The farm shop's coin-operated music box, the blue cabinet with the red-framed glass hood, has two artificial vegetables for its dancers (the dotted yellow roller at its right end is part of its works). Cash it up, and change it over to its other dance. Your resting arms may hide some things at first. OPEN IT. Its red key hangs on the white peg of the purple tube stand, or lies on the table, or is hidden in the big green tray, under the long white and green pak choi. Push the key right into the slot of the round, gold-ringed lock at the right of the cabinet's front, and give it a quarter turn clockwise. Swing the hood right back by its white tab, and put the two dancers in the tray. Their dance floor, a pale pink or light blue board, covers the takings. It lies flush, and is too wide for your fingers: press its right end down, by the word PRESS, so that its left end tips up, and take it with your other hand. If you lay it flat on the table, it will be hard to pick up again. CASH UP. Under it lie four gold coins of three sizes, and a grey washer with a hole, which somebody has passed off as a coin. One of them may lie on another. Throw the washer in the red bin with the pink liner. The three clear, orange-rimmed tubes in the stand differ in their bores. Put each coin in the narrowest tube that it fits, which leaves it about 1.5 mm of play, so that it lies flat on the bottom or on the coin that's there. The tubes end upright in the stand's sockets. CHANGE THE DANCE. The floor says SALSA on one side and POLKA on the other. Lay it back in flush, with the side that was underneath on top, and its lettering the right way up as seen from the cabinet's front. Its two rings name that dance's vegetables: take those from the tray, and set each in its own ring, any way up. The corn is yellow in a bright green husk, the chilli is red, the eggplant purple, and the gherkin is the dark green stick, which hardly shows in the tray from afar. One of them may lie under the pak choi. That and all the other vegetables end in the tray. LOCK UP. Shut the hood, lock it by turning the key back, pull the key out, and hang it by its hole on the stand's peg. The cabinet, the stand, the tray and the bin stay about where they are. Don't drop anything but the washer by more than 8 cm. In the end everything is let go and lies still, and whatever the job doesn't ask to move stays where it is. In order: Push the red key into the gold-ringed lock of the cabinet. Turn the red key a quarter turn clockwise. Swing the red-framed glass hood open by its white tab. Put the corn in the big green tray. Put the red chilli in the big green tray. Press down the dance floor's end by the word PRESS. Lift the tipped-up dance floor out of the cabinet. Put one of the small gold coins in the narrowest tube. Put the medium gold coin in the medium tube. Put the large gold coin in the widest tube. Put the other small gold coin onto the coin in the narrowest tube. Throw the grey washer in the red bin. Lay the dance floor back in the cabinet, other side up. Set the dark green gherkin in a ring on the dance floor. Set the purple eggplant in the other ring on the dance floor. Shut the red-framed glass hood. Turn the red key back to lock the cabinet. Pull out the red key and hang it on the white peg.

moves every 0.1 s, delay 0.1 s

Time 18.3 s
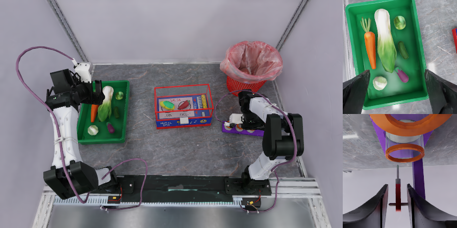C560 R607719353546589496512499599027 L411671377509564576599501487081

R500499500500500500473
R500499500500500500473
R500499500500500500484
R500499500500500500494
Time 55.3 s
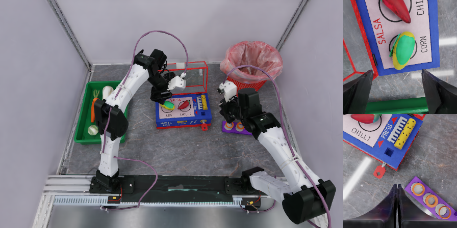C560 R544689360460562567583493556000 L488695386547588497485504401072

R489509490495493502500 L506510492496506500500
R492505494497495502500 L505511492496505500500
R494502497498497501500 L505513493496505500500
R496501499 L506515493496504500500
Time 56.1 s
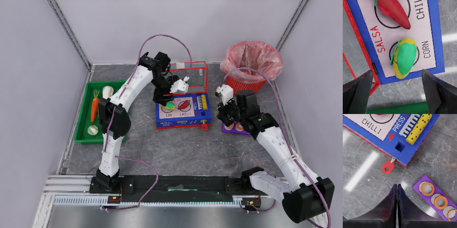C560 R542692357454564561579498561000 L490699386546589495481505402072

R500498501 L503509492495503500500
R500498501 L503508492495502500500
R501498501 L502508492495502500500
R501498502 L502507491496502500500
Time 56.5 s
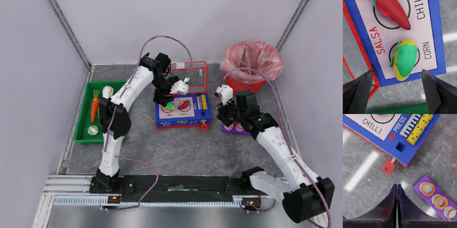C560 R542692357454564561579498561000 L490700386546589494480504402072

R501498502 L502505492496502499500
R501498502 L501504493496502500500
R501498502 L500502495
R501498501 L499501497
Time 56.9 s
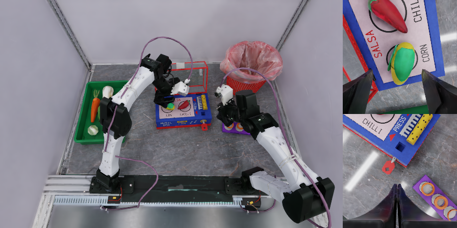C560 R542692357454565561579498561000 L491702385546588491478501403072

R501498501 L499499499
R500498501 L500497500
R500498501 L500497501
R500498501 L500497502
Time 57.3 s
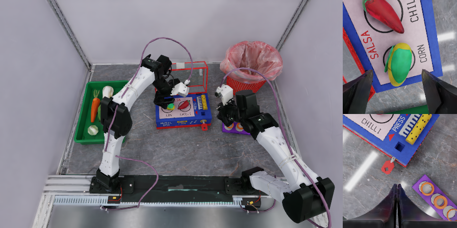C560 R542692357455565562579497561000 L491702384545588489477500403072

R500498501 L500497502
R500498501 L500498502
R500498501 L500499501
R500498501
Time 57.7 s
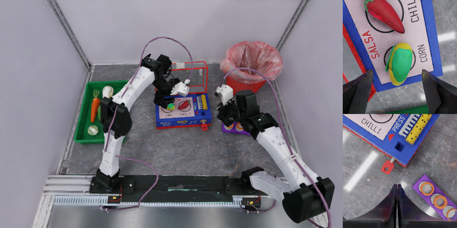C560 R542692357455565562579497561000 L491701385546588490477500403072

R500498501
R500498501
R500498501
hold
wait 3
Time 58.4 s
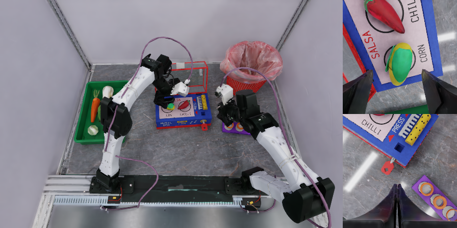C560 R542691357455564562579497561000 L491702385546588490477501403072

L500508500500497500500
L500515499500495500500
L499516499500495500500
L500512500502494499500
L502502504505494498500
L502500504505495498500
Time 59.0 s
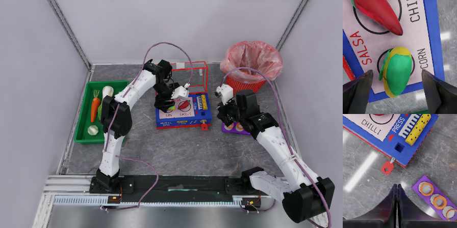C560 R542691357455564562579497561000 L490710383545589488481496402072

L501497503505495498500
L501497503505496499500
L500498502504497499500
L500498502504498499500
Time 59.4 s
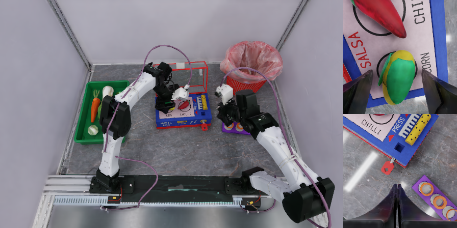C560 R542691357455564562579497561000 L491712384546588490483497401072

L499499502504498499500
L499499501503498500500
L499498501503498500500
L499498501502498500500
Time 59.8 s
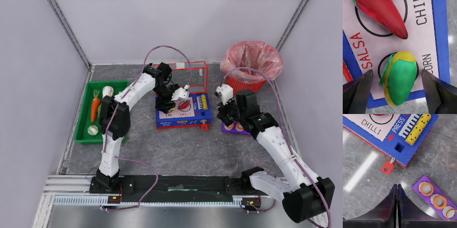C560 R542691357455564562579497561000 L491712384547588491483499401072

L498498501
L498498500
L498498500
L498498500501498501460
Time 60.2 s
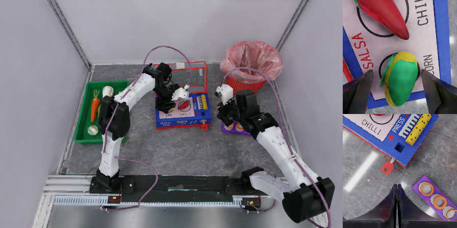C560 R542691357455564562579497561000 L491713384547588492484500401072

L498498500501499501460
L498498500501499501465
L499498500501500501487
L499498500501500501488
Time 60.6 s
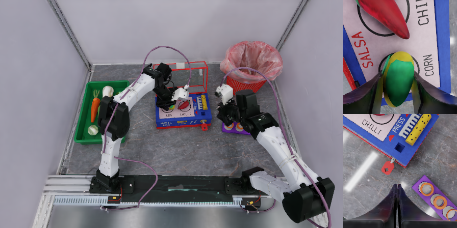C560 R542691357455564562579497561000 L491713384547588493485500401036

L499498500500500500489
L500498500500500500489
hold
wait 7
L500498501
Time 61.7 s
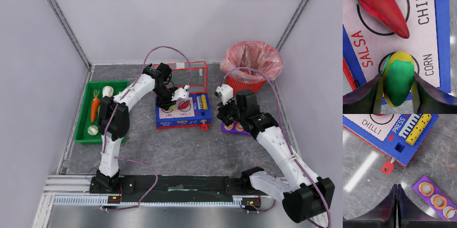C560 R542691357455564562579497561000 L491713384546589493485500401036

L501498501
L501499502
L501499502
hold
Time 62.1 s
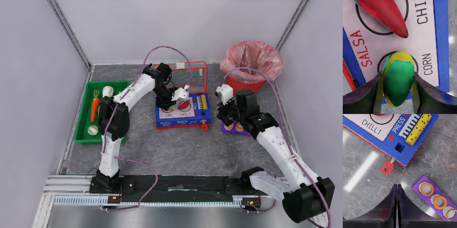C560 R542691357455564562579497561000 L490712384546589493485500401036

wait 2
L500479500
L500458500
L497447499500499500490
L491451495498497501490
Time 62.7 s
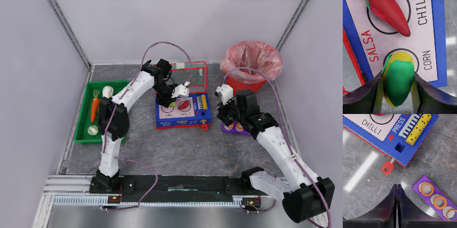C560 R542691357455564562579497561000 L492700387549587499485507401036

L478475486493489503490
L467493482489482505490
L460505482490475504490
L457509487492471504490
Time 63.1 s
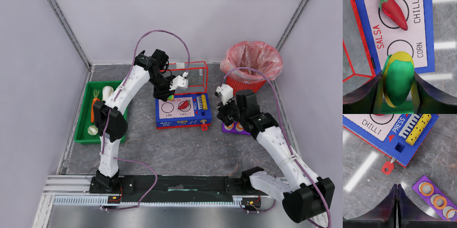C560 R542691357455564562579497561000 L488691383549587500493504400036

L459512492495470503490
L464512498498470502490
L466514501498470502490
L465515501498469502490
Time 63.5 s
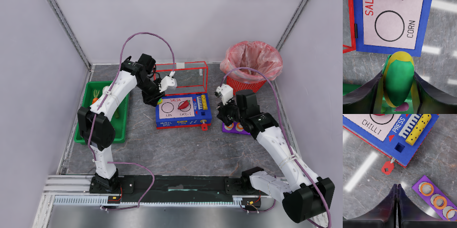C560 R542691357455564562579497561000 L474692377545589509524497403036

L464513501499469502490
L463513500499469502490
L463512500499469502490
L463512500498469502490
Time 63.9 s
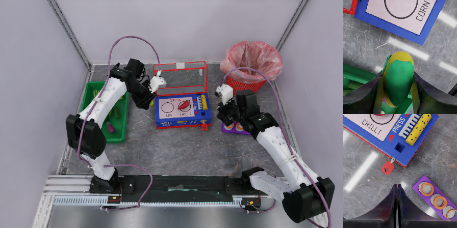C560 R542691357455564562579497561000 L463693375540590520551497414036

L463514500498469502490
L462515499497469502490
L462514498497469502490
L462513497498469502490
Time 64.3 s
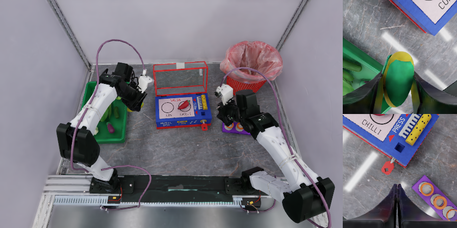C560 R542691357455564562579497561000 L452694373532590528573495432036

L462513497498469502490
L461514496498470503490
L461513497497470503490
L460514496497470503490
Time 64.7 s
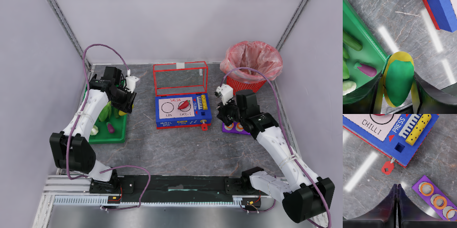C560 R542691357455564562579497561000 L442695371523591534588495453036

L460514495497469503490
L460515494497469503490
L460514494497469503490
L460514495497470503490
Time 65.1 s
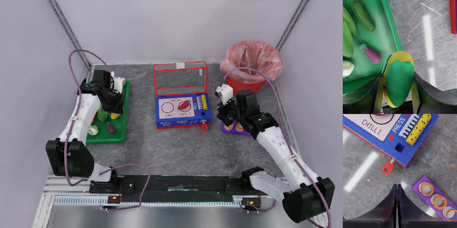C560 R542691357455564562579497561000 L431696368512592538598496480035

L459514494496470502490
L459514493496470502490
L459513492496470503490
L459513490496470503490
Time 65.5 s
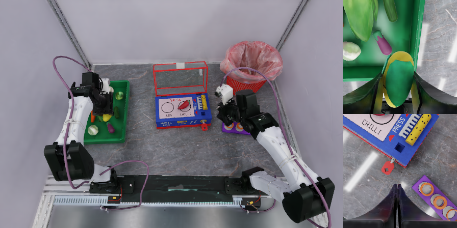C560 R542691357455564562579497561000 L418696366499593538599496512035

L460512489495470503490
L459512488495470503490
L463520488494472502490
L467527489494475502490
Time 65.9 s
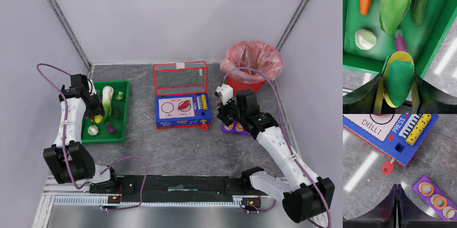C560 R542691357455564562579497561000 L407696364488593536592497539035

L477541492494482502490
L485550496495489502490
L490542500497494502490
L491540504498496502490
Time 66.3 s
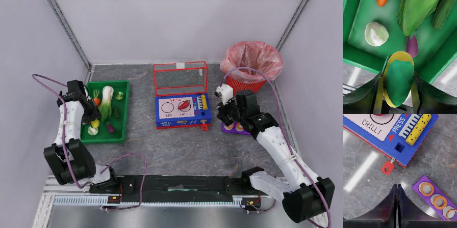C560 R542691357455564562579497561000 L404706360485594529586498550035

L490536507499497503490
L491539505499497503490
L491535502498497502490
L492531502498498502490
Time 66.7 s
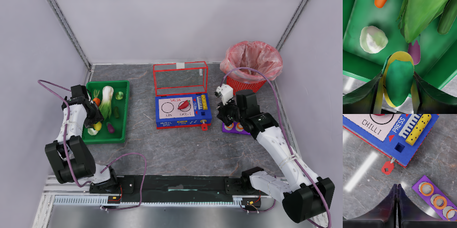C560 R542691357455564562579497561000 L403712361484594531586498551035

L492527503498498503490
L493527502497498502490
L493527500497498502490
L493526499496498502490
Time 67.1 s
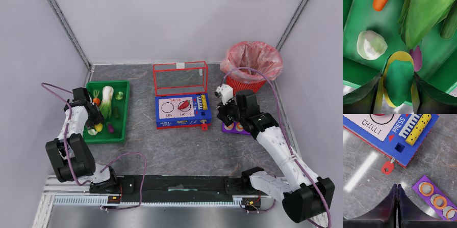C560 R542691357455564562579497561000 L403715362484593532586497551035

L494526498497498502490
L494526498496498502490
L494524497496498502490
L494521497496498502490
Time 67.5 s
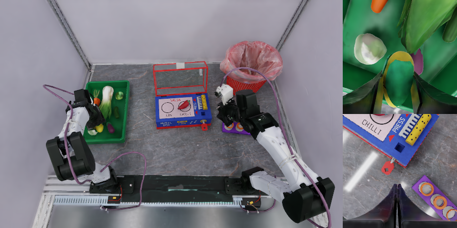C560 R542691357455564562579497561000 L403719362484593532586497551035

L494519497496498502490
L495517496496498502490
L495517495496498502490
L495517495495498502490
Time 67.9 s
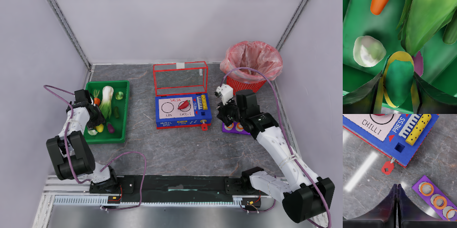C560 R542691357455564562579497561000 L402719363483593533586497551035

L496515495496498501490
L496509497497498501490
L497503500
L498499501
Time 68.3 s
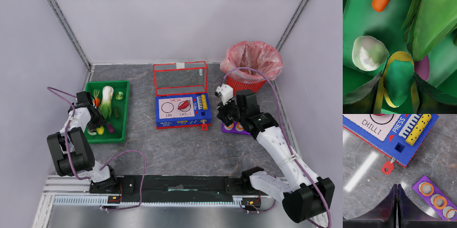C560 R542691357455564562579497561000 L402723361482594528585501553035

hold
hold
hold
L500499500500500500514
